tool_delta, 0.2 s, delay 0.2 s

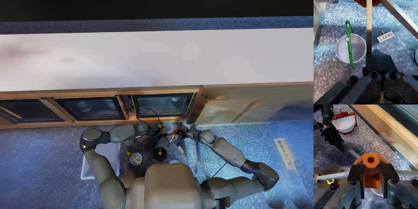R 166 1174 416, -59 71 38, 54 0 84, 18. L 93 1229 398, 65 76 7, 12 -1 -99, 0. Camera 1508, 1 87 50, 100 -1 0

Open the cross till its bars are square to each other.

R499501501520500480482 L498480499490499514500
